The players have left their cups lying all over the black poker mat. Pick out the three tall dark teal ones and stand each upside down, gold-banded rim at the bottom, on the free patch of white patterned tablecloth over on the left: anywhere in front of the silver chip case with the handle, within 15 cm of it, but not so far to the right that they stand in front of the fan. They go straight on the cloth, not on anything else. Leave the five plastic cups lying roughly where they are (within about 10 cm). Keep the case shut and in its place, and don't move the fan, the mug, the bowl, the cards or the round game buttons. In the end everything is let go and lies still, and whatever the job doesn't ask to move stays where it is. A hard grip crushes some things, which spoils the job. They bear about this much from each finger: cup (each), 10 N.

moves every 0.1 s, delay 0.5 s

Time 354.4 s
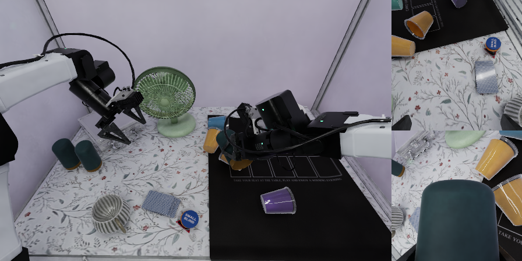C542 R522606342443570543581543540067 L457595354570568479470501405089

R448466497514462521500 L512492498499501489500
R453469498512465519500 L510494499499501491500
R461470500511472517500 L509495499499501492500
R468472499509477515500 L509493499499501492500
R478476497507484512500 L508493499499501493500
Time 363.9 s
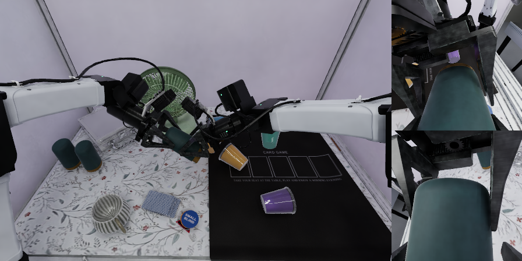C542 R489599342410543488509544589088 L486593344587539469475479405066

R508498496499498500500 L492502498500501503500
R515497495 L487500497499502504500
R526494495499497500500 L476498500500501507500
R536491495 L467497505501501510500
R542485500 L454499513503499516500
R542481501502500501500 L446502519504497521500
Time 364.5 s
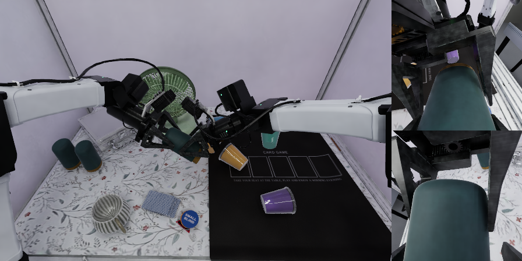C542 R489600342411543488510544589088 L486594343587538468475478406066

R531482497 L440511522506496529500
R520486491501498502500 L437518524507495535500
R511490489500497502500 L435523523508495540500
R505494487499496502500 L434525523508494543500
R504493489499496502500 L432525523508494544500
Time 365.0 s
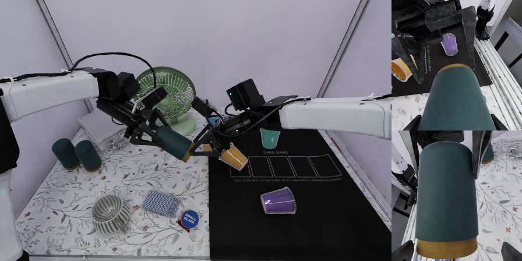C542 R497599344411544488511546588088 L477592345584545469477476406066

R503493489499496502500 L430524525508493545500
R503493489499496502500 L428523527508492545500
R503493489500497502500 L427522528509490545500
R503493491500497502500 L430521531510490542500
R502493493 L435520533512490539500
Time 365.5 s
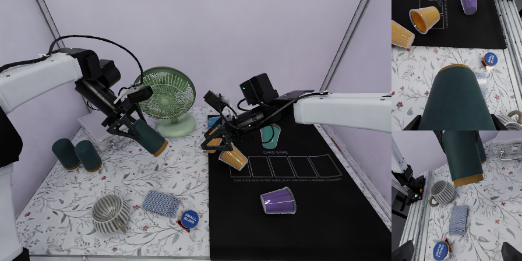C542 R504597345411544491513544589088 L458596355565573480493480402066

R501494497 L443525533512492532500
L450530532511493527500
L459540524508495521500
L466544518506496516500
L473544511504497512500
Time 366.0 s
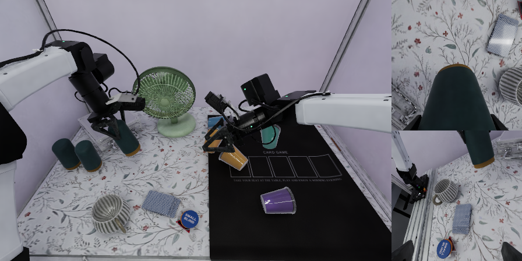C542 R504596343410543488510545589088 L437603363528596492507489401066

L478539509503497509500
L482529509504498508500
L484522508504498507500
L486517507503499507500
L486513505502499507500
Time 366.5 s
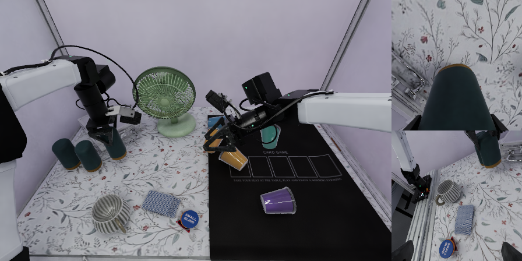C542 R504595342410542487508545589088 L426616368507600497513496401066

L486507506502499507500
L486506505501499507500
L486504504501499507500
L486504504501499507500
L486504504501499507500
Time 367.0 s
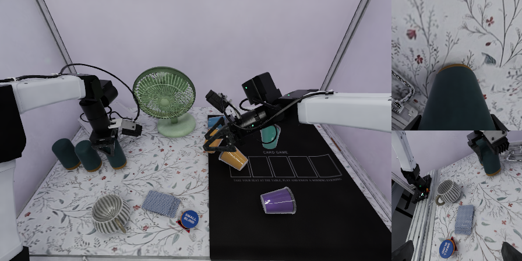C542 R504595342410542487508545589088 L424627367505600497514496401066

L486504504501499507500
L487504503501499506500
L490504502500499505500
L494502501500499503500
L498501500
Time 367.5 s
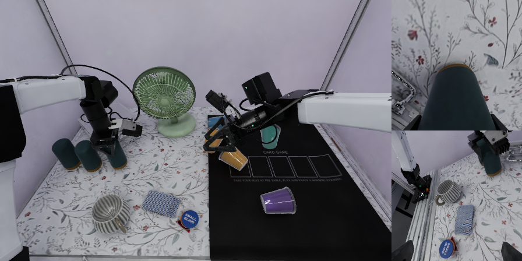C542 R504595342410542487508545589088 L424627368505600498514497401066

hold
hold
hold
hold
L501499500500500500524
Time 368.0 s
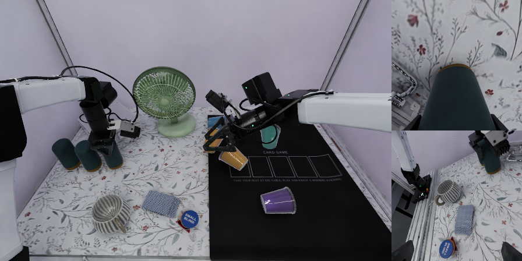C542 R504595342410542487508545589088 L420628368500600499516499401066

L501499500500500500524
L501499500500500500516
hold
hold
hold
L501499499
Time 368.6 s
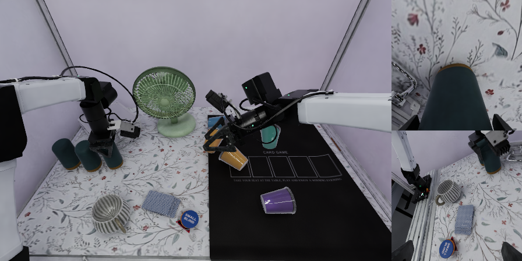C542 R504595342410542487508545589088 L420628368499600499516499401081

L500498497499501500500
L500493494497501500500
L500488491496501500500
L499475489495501500500
L499464489495501500500
L500452493
L500446495498501500500
L501449497500501500500
L501458498500501500500
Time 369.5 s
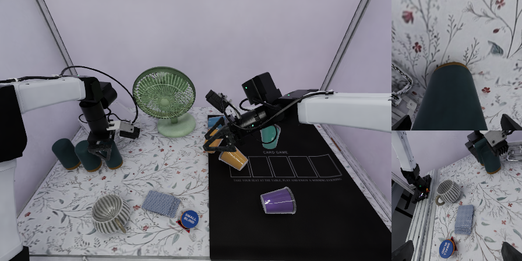C542 R504595342410542487508545589088 L420628367499600496516496401089

L500474497499501500500
L500485499499500500500
L500495498
L501498498
hold
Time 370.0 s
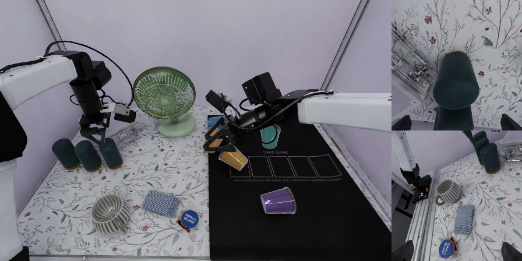C542 R504595342410542487509545589088 L420610369499600499516499401089

L501498500
L501498500
L501498501
L501498501
hold
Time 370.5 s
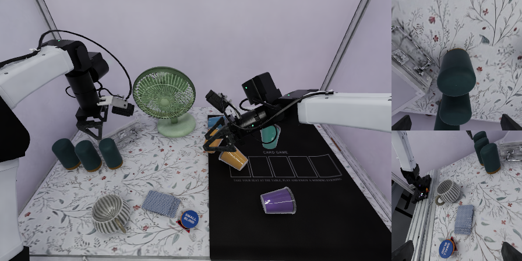C542 R504595342410542487509545589088 L420605369499600499516499401089

hold
hold
hold
hold
hold
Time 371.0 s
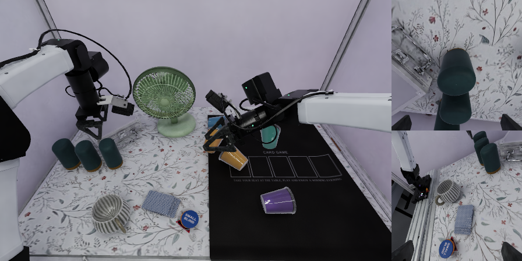C542 R504595342410542487509545589088 L420605369499600499516499401089

hold
hold
hold
hold
hold
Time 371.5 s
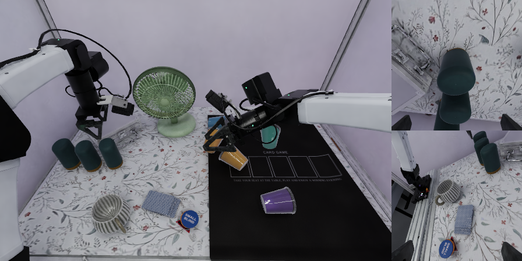C542 R504595342410542487509545589088 L420605369499600499516499401089

hold
hold
hold
hold
hold
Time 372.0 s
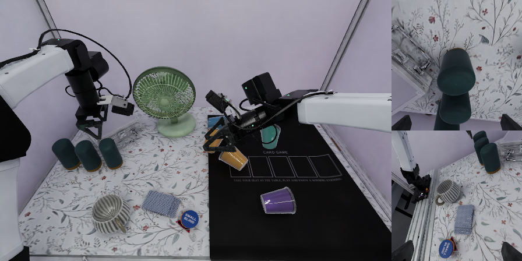C542 R504595342410542487509545589088 L420605369499600499516499401089

done
